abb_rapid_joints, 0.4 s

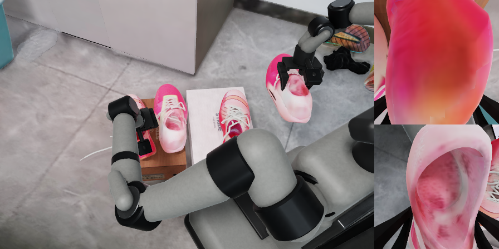R joints -79 70 -85 -99 -5 -45 -69, 310 -231 339, -24 14 -96, 47 88 1, 76. L joints -29 45 -29 -94 -105 -61 -25, 515 243 200, 37 -5 -93, 15 99 1, 89. Camera -66 379 1077, 48 -28 -83, -50 -87 0
T_ROB_R: MoveAbsJ [-79.0,70.1,-85.4,-99.4,-4.7,-44.8,-68.8], vmax, fine, tool0;
T_ROB_R: g_MoveTo 76.2;
T_ROB_L: MoveAbsJ [-28.9,45.4,-29.1,-94.4,-105.0,-60.7,-25.3], vmax, fine, tool0;
T_ROB_L: g_MoveTo 89.1;

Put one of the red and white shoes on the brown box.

T_ROB_R: g_MoveTo 55.4;
T_ROB_L: MoveAbsJ [-30.1,46.4,-28.6,-96.0,-101.1,-62.5,-28.0], vmax, fine, tool0;
T_ROB_L: g_MoveTo 90.0;
